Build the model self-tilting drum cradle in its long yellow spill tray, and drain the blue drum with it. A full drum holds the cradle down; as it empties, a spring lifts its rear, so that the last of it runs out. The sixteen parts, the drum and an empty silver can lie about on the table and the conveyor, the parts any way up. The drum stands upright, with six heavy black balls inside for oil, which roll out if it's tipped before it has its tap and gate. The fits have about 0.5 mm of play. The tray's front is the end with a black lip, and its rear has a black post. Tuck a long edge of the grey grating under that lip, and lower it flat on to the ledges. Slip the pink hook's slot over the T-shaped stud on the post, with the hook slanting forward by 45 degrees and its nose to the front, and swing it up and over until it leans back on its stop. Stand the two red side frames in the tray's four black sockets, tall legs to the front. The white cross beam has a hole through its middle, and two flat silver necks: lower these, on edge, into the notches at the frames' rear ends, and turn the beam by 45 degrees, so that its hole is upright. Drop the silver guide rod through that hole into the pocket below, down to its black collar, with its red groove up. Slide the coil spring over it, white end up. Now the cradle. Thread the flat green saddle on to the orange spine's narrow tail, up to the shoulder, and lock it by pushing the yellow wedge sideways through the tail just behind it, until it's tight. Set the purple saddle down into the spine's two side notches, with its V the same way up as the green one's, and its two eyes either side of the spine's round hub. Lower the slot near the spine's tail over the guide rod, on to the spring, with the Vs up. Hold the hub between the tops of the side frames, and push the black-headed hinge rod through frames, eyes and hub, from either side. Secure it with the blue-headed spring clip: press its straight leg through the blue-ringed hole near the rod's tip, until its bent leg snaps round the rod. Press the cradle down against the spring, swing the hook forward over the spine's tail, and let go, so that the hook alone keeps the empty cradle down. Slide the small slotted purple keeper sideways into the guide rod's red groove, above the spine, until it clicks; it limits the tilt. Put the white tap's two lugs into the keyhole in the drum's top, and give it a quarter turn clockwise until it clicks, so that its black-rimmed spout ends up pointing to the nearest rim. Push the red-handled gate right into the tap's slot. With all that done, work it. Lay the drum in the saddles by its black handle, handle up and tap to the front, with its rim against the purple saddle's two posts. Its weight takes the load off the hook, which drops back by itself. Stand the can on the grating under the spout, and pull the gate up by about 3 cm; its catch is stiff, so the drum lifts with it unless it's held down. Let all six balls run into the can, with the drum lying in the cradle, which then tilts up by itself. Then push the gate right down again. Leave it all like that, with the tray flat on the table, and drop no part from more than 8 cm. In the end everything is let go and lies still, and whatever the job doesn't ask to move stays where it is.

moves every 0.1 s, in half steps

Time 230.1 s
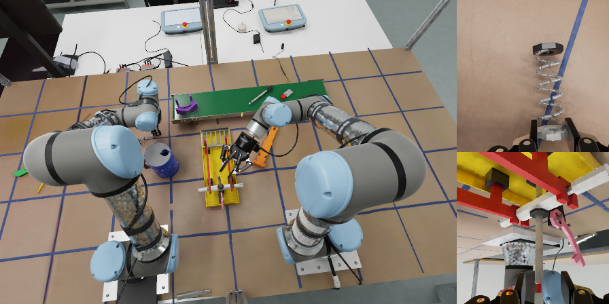C565 R492712326443542430578500437038 L404747390477597489454500589030

L502460500
L502470500
L502482500
L502490500
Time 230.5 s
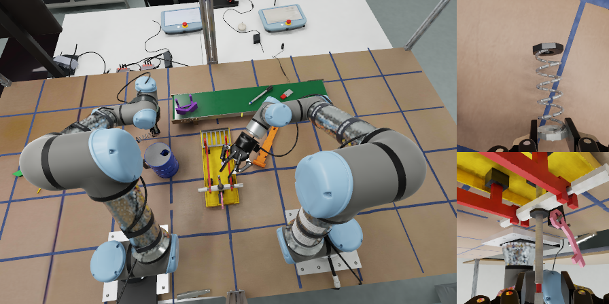C565 R492712326443542430578500437038 L404742390477597489454500589030

L502494500
hold
hold
hold
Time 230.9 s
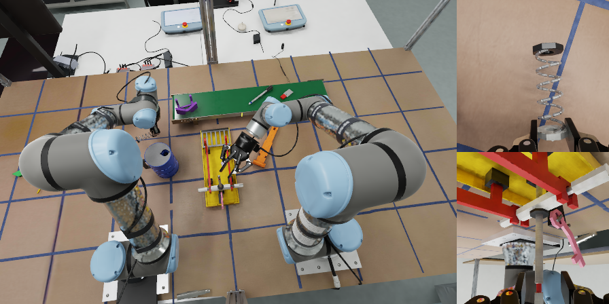C565 R492712326443542430578500437038 L405742390477597489454499589030

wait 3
R508498513500504500500
R532490552500516500500
R571478606500532500500
R619466662500552500500
R670454703500568500500
